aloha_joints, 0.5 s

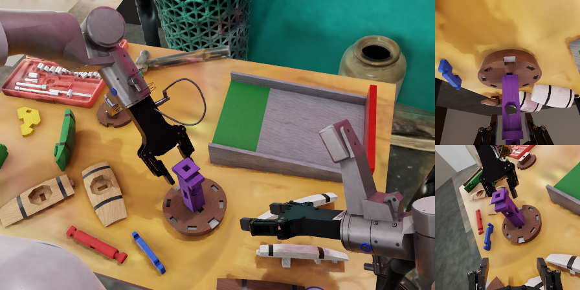R joints -13 42 0 -102 31 37 59, 342 -164 127, 24 85 -47, 71 -49 -51, 70. L joints -83 6 126 -41 121 24 71, 422 -8 109, -39 -50 -77, 79 -62 0, 40. Camera 12 -202 725, 60 17 -78, 19 -98 -8
[-1.454, 0.109, 2.196, -0.722, 2.117, 0.420, 1.247, 0.56, -0.228, 0.728, 0.003, -1.782, 0.537, 0.639, 1.027, 1.00]

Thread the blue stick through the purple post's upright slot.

[-1.522, 0.268, 2.261, -0.946, 2.222, 0.430, 1.124, 0.35, -0.228, 0.728, 0.003, -1.782, 0.537, 0.639, 1.027, 1.00]
